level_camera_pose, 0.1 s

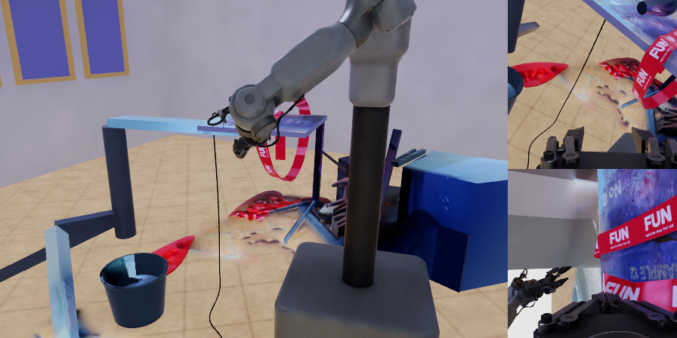R 169 162 1530, -45 42 -79, 16 91 39, 2. L -11 280 1065, -5 53 85, 85 -42 32, 57. Camera 277, 0 30 95, 100 1 0
R542541633455542421516591539002 L497570516495553585585458532057

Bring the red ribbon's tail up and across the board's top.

R538538617457539419514592537000 L497570516495553585585457532058
